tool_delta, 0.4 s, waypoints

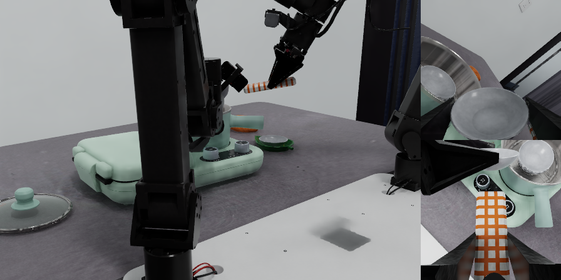R 127 141 933, -48 88 5, 11 0 99, 33. L 9 169 942, 11 2 99, 68 -73 -6, 78. Camera 361, 0 27 96, 100 0 0

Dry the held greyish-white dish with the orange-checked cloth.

R522495517500500500487 L500501500499498396488
